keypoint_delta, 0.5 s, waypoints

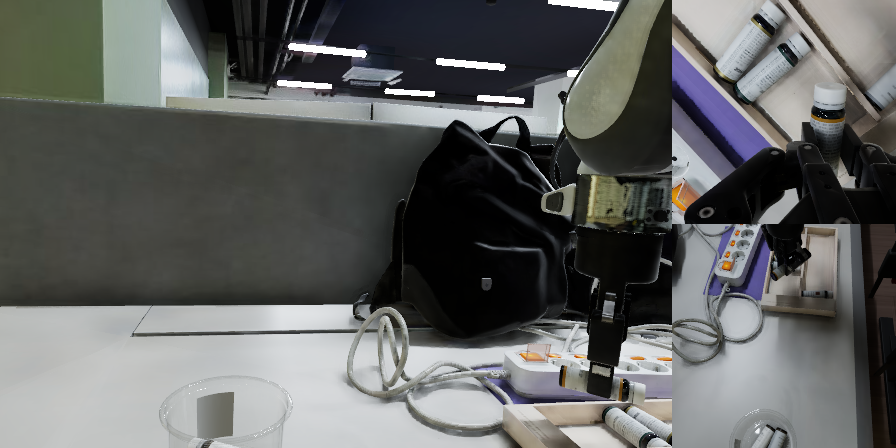R 296 207 467, 0 100 1, -54 1 -84, 23. Camera 292, 1 11 99, 100 -5 0

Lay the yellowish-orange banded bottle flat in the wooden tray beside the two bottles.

R499506507484500479509499517
